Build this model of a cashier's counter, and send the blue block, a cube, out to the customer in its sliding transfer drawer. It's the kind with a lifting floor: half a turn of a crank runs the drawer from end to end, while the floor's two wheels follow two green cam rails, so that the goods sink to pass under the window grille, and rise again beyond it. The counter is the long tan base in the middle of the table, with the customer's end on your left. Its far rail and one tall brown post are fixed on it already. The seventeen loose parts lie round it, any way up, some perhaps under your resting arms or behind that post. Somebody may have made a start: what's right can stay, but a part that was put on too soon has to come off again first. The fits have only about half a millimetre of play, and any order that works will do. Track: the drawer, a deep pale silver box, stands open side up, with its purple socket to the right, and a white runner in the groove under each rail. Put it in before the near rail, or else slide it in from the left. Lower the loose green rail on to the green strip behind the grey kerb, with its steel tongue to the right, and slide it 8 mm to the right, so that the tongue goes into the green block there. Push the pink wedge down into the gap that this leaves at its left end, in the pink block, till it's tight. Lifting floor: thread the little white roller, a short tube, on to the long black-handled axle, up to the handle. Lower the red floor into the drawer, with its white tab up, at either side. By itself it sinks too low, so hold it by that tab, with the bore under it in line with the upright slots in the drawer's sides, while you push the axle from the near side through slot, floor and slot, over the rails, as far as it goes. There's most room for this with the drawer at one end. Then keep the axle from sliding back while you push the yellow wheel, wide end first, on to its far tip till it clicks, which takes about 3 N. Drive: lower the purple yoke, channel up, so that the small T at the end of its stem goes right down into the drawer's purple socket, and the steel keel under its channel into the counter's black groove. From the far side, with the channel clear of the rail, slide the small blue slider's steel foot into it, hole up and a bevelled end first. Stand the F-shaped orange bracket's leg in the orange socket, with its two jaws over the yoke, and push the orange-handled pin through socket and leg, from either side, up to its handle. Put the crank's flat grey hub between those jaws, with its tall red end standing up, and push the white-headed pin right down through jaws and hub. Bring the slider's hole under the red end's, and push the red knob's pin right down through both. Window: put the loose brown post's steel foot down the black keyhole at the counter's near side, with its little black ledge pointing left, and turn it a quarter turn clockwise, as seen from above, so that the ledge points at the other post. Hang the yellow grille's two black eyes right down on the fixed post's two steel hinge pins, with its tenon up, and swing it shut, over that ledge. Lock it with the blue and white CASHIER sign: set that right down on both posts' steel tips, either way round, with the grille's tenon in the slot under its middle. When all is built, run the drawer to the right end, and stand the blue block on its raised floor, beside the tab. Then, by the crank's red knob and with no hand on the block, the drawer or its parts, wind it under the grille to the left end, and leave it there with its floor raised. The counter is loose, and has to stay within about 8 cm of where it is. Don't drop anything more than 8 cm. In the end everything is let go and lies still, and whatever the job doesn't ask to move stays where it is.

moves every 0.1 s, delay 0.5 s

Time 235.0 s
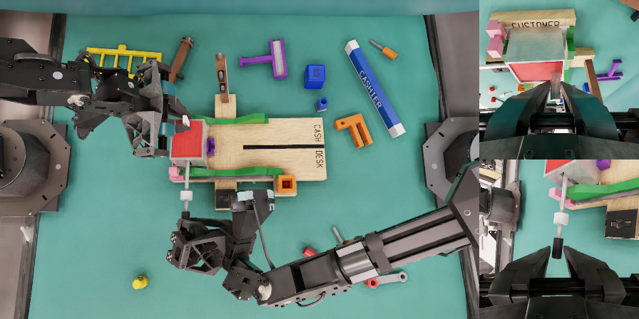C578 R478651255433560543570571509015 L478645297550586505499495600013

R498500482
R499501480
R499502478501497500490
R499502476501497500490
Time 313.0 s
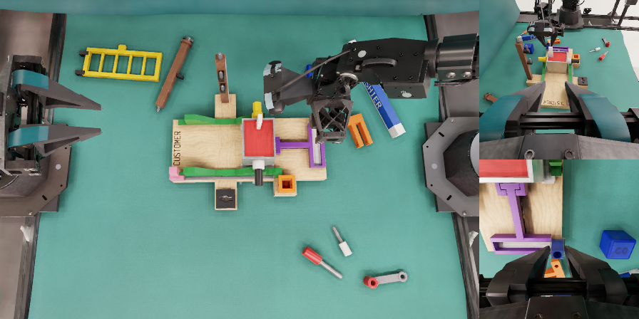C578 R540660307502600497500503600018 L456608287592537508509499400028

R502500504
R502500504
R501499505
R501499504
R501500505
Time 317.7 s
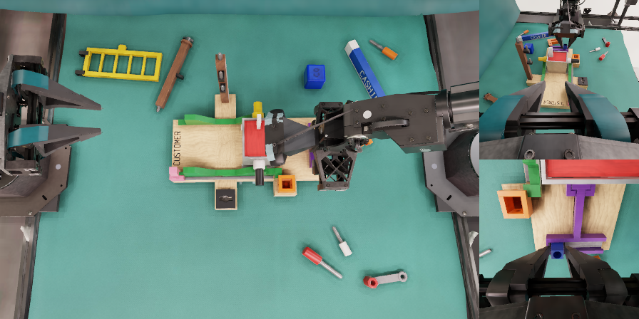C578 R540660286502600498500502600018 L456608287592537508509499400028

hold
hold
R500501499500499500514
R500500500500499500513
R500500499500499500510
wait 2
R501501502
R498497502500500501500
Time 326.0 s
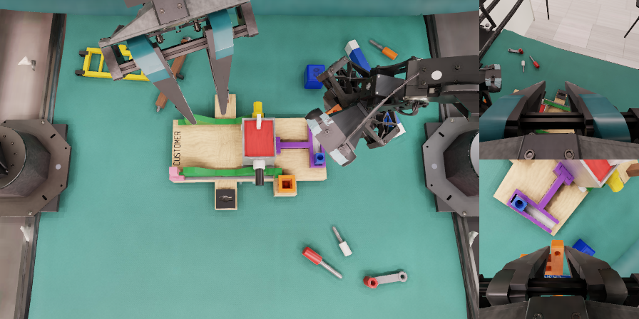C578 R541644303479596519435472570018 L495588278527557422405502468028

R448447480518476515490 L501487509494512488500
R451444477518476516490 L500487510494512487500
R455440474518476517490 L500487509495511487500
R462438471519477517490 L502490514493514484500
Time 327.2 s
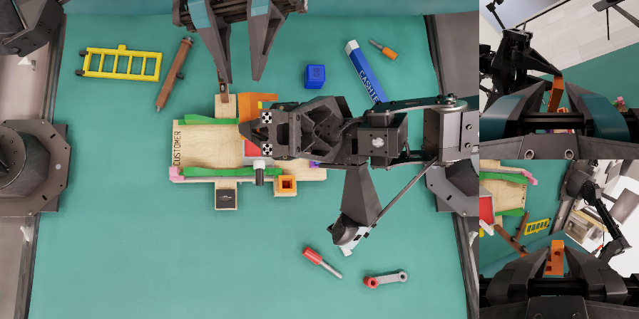C578 R502598277419555520442427464018 L502588291501527404411544511028

R497486502500501503490 L493485499500501496500
R498487501 L493487500500501497500
R499492501 L494489500
R500497501 L496491499
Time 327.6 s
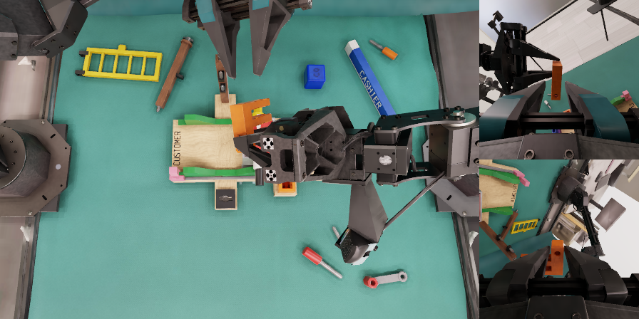C578 R501596275417553519445428458018 L502589292499525403413547514028

L497493498
L499497499
hold
hold
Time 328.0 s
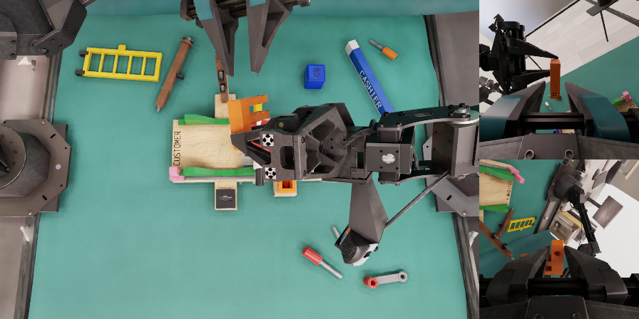C578 R500593275416550519447427458018 L501587292498524403414549514028

hold
L498504489500500502500
L497507478499500504500
L500510472499500504500
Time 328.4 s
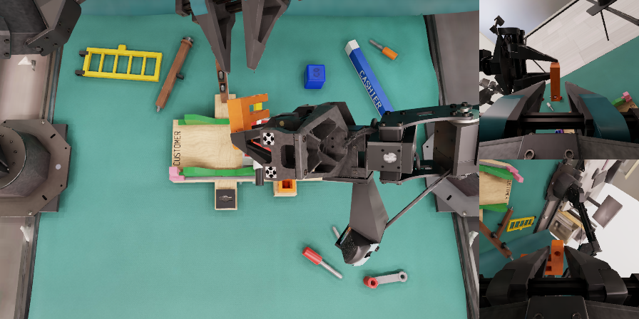C578 R500593275416550519447427458018 L501585292498525403415550514028

L503513470499501503500
L503512474
L502509480
L502508484500501501500
L502508486501501500500
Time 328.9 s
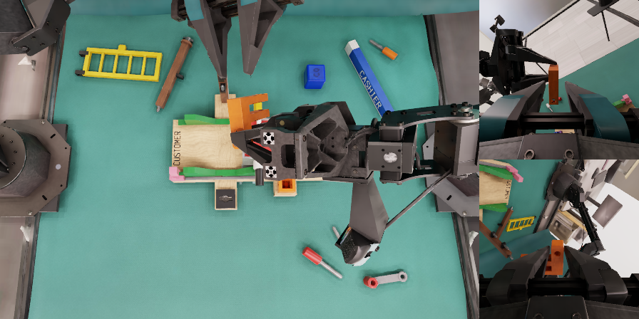C578 R500593275416550519447426458018 L500585289499525403414549513028

L502508488
L502506490
L502506493
L501505495
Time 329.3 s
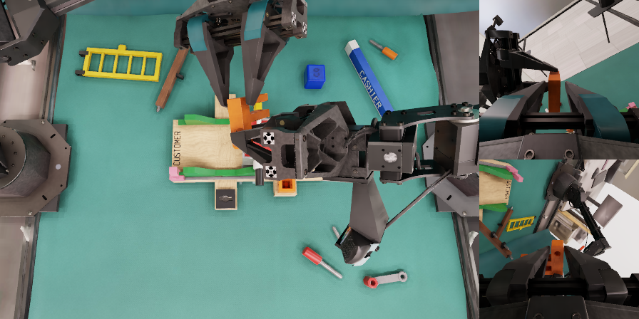C578 R500593275416550519447426458018 L500588281499525403414549514028

L500505496
L500505496
L500505496
L500504496
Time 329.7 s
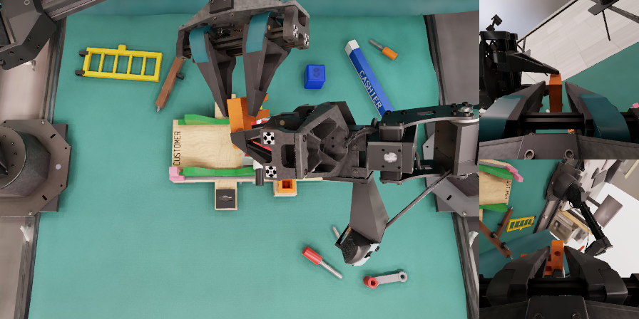C578 R500593275416550519447426458018 L501588279499526403415550514028

L500502498
L501502499
hold
hold
hold
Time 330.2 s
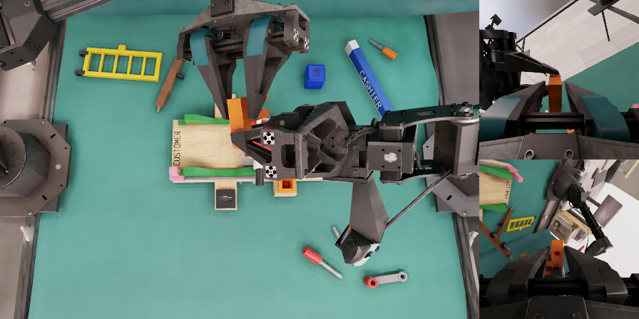C578 R500593275416550519447426458018 L501589278498526403414549515028

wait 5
L501501500500500500472
L500501500500500500472
L500501500500500500483
L500501500500500500483
L500501501500500501483
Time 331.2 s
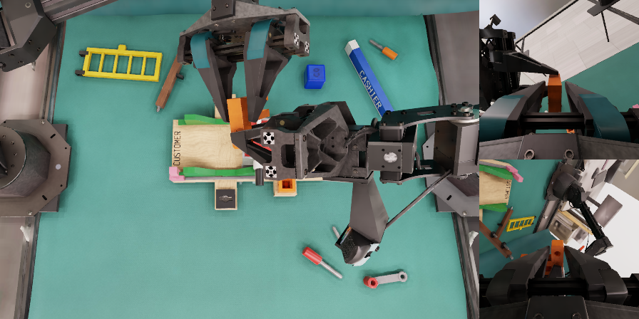C578 R500593275416550519447426458018 L501589277498525403414549515028

hold
R500500500500500500514
R500501500500500500509
R506494501499499502506
R512486502499500504500
R526491501500500501500
R536497499501500497500
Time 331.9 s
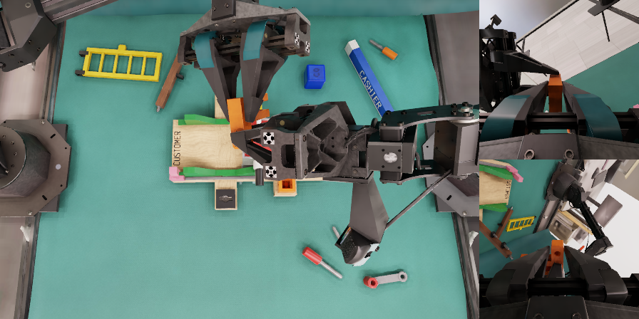C578 R500593275416550519447426458018 L501589277498525403414549515018

R542502501492504498500
R542508505484508500500
R537512508477511502500
R533516510475512502500
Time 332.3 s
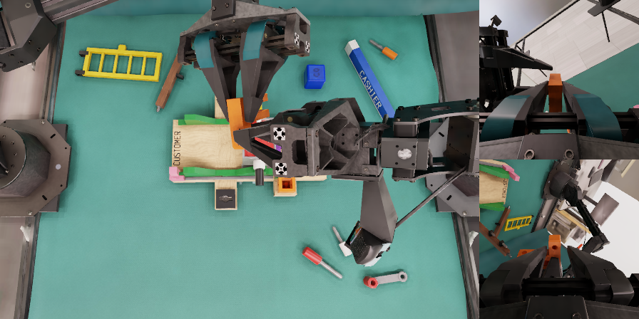C578 R503589275414548519449424459026 L501589277498525403414549515018

R529520511473512502500 L502502500
R527520512473513502500 L503503501
R526522511472514502500 L509518496506498505490
R525523510472514502500 L515530490513497510490
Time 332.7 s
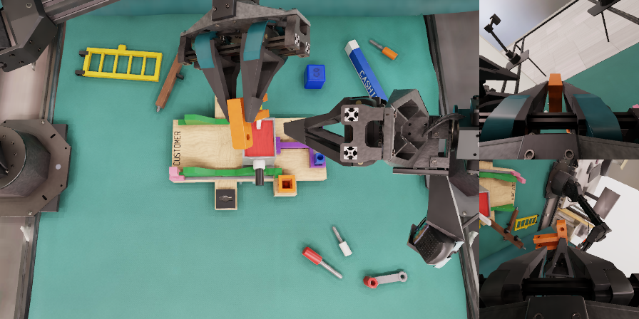C578 R517586276414548517449419472026 L501590277498525403414549515018

R524524509473513502500 L519542484520495514490
R523524508473513502500 L520547480523495515490
R522524507472513502500 L520549482526494515490
R522525507472513502500 L520548486527493513490
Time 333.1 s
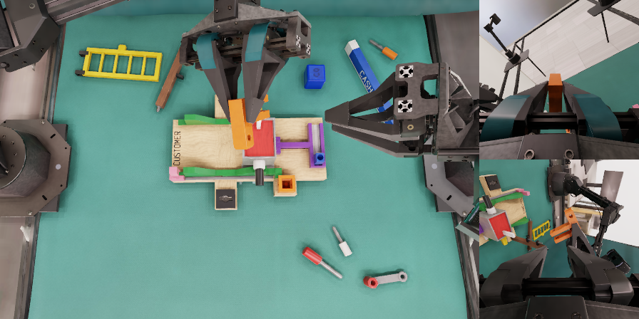C578 R527588279413548513453412509026 L502591278498526403413547515018

R521526507472513502500 L520546490528492510490
R521526506472513502500 L520544491529492509490
R520526505472513503500 L519542494530492507490
R519528505472513502500 L519542495530492506490
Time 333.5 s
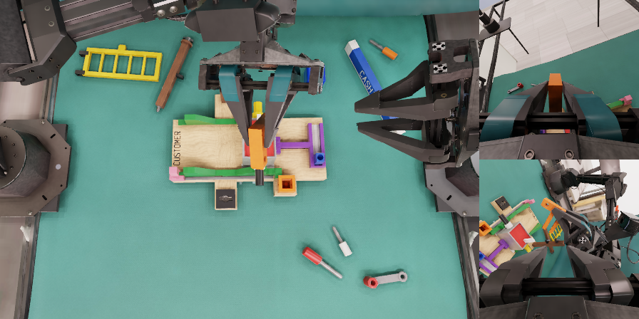C578 R537592282412547510464421550026 L509609272496551414404523518018

R518528504472513502500 L515545498530491505490
R518529504472513502500 L511549498530491505490
R516528503472512503500 L516537500526493498490
R514526504472512503500 L519529501521495493490
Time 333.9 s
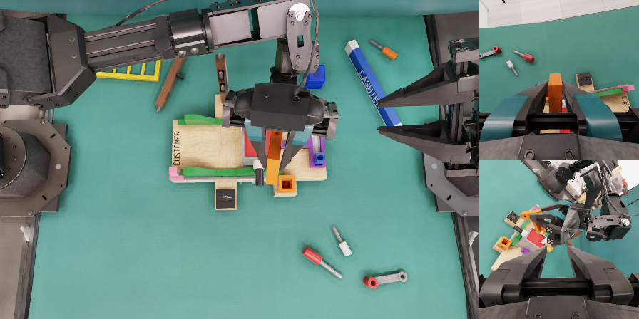C578 R545596284410544507476439576026 L515624269495574433401505513018

R508520505475511502500 L514515502512498493490
R503516504477510501500 L506506502506499497490
R500514503487506499500 L501502502
R499513503495503497500 L500501502
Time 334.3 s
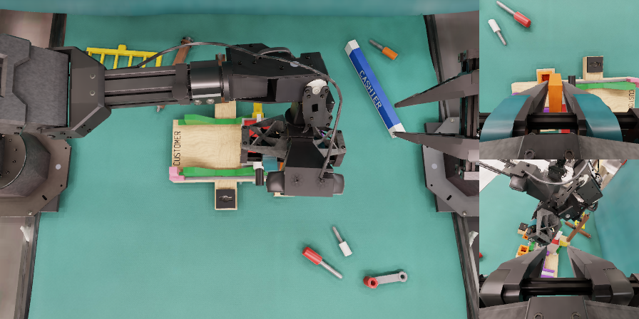C578 R552601286408539506492469595026 L520641268495593463400495501018

R498512502499501496500 L500499503
R498513502499501496500 L500498502
R498513502499501496500 L500498501
R498513502500501496500 L500497500
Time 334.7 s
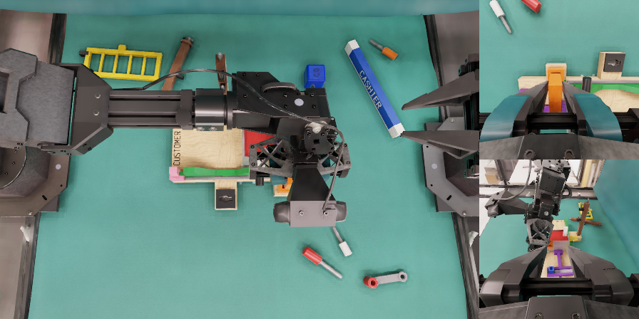C578 R556604287406535506505498600026 L525647268502597476400501497018

R498510502500501497500 L500497500
R499506501 L500497501
R499504500 L500497501
R500503499 L500498500
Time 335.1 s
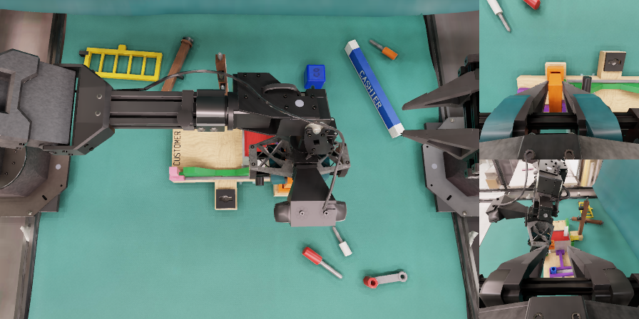C578 R556604287406535506506501600026 L525648268501597477400500497018

L500498500
L500498500
L500497499
L500498500
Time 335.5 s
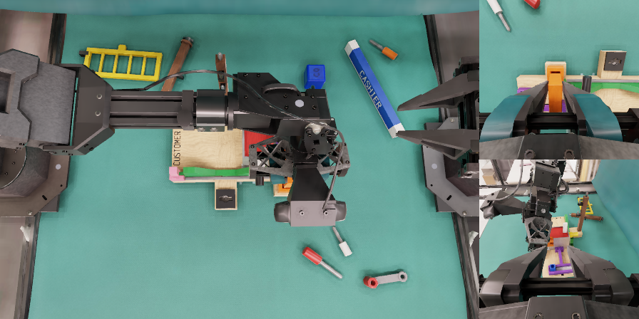C578 R556607288407537507508501600026 L525648268501597477400500497018

L500498499
L502501501
L503505500500501501490
L501507502
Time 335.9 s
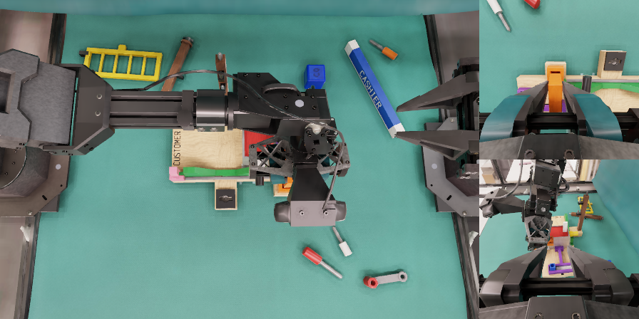C578 R556607288408538507508501600026 L525648268501597477400500497018

L499509502500501503490
L498512502500500503490
L499514501
L500514501
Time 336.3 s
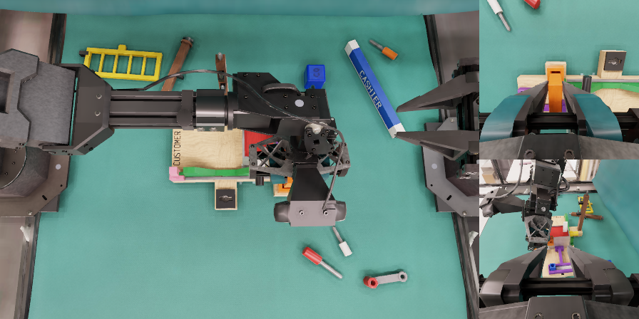C578 R556607288408538507508501600026 L525648268501597477400501497018

L499516501
L499516501
L499516502
L500516502
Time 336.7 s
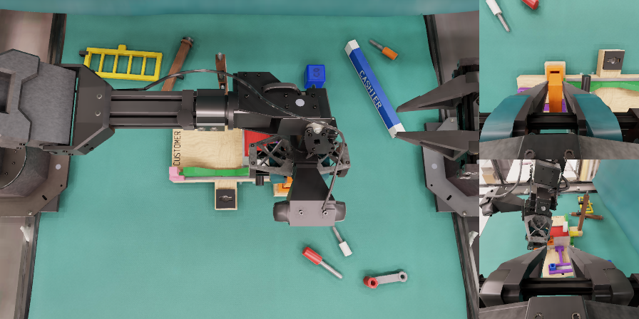C578 R556607288408538507508501600026 L524647268501597477400500499018

L500515501
L500515501
L500513502
L500512501
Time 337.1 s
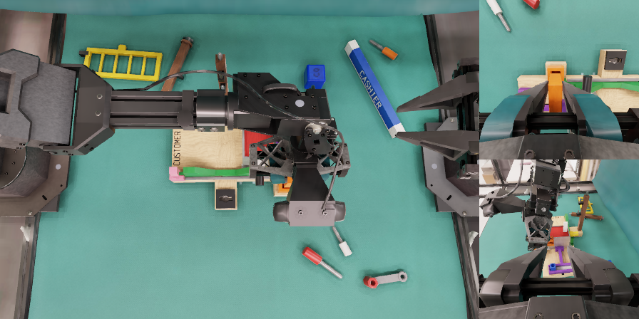C578 R556607288408538506507501600026 L525648268501597477400501499018

L500510501
L500512501
L500508501
L501504502
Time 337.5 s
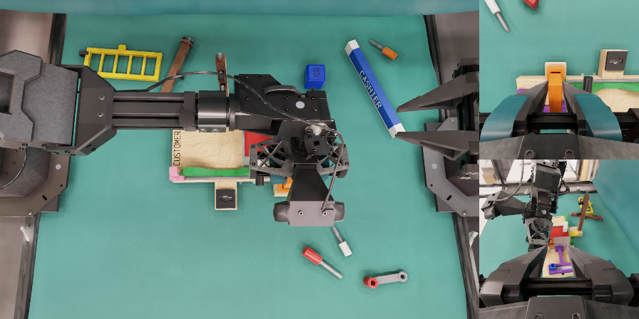C578 R556607288408538506507501600026 L525649268501597477400500499018

L501502501
hold
hold
hold
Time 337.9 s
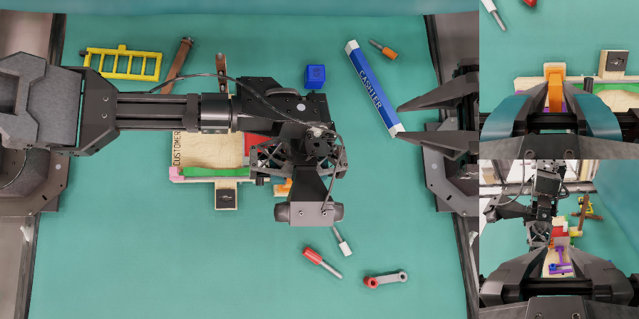C578 R556607288408538506507501600026 L524651268499597477400499499018

hold
hold
hold
hold
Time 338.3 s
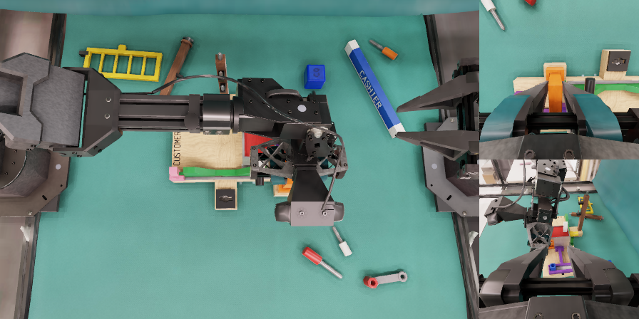C578 R556607288408538506507501600026 L525652269499597477400499498018

hold
L499504500
L498508501500500501490
L498510499
L498512500
L498512500
L497512500
L499510499
L500508499500500500490
L500506499
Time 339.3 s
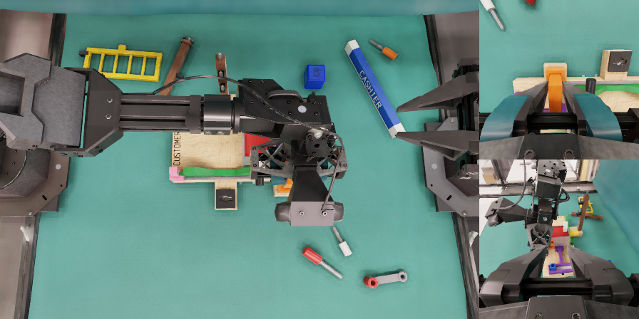C578 R556607288408538506507501600026 L525653269499597477400498498018

L499505500
L500504500
L500503499
hold
